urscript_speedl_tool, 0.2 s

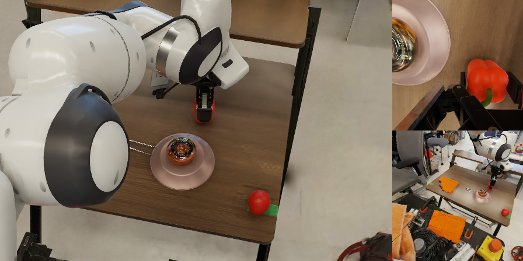R 18 952 636, -1 100 -2, 4 2 100, 52. Camera 987, 0 85 52, 100 0 0

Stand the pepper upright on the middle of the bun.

speedl(in_tool([-0.002, 0.000, -0.001, -0.02, 0.00, -0.01]), a=5)
rq_move(222)
